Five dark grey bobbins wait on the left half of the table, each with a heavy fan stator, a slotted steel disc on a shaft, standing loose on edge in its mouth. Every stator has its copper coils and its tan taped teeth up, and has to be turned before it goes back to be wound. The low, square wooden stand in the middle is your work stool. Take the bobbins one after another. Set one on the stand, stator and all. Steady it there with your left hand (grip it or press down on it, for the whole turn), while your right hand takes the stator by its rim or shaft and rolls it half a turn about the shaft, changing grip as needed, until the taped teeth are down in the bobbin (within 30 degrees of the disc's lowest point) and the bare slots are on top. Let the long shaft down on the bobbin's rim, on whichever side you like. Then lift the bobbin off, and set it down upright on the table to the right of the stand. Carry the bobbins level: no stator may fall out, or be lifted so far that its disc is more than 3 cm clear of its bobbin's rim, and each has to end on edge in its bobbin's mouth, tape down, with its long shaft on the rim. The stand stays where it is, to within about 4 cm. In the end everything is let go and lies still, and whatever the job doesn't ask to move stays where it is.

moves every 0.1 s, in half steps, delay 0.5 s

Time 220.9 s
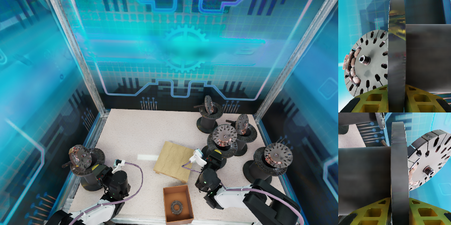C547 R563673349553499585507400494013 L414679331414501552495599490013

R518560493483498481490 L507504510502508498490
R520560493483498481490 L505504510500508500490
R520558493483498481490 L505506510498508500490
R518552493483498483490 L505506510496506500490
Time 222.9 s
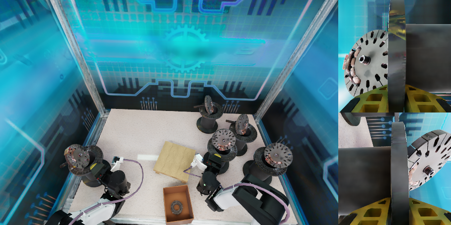C547 R566683349553501585499400501013 L414675330413499550499600500013

R500506500498500498530
R500508498496500496523
R506516496489504491500
R508516496489506489500
R508516496489506489500
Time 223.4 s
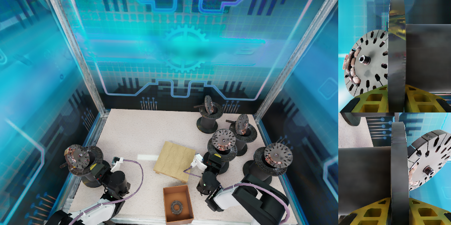C547 R565683349553500585499400501016 L413676330413499550499600500013

R508516496489506489500 L504494502
R508514496489506491500 L506488504498502500490
R506512496491504490500 L529472518498510500490
R506508496494504494500 L550458533500518500490
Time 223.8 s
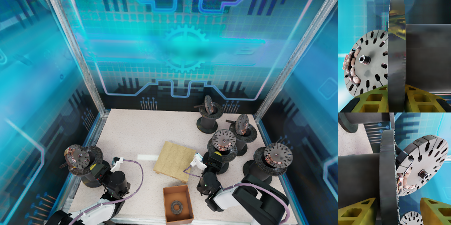C547 R564681349550499586503400497041 L413676330413499549499600500013

R504504498 L585444553504530498490
R504502498 L610434566506540496490
L626436565504542496490
L632442558502542498490
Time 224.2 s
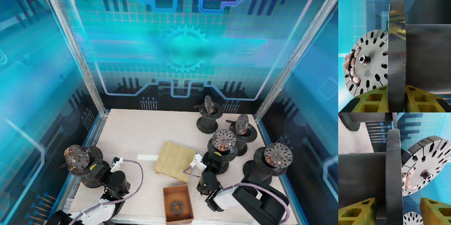C547 R564683349550500586500400500041 L413676330413500549498600498013

L637452550500542500490
L643456544498542502490
L648456535498540502490
L652450529500540500490
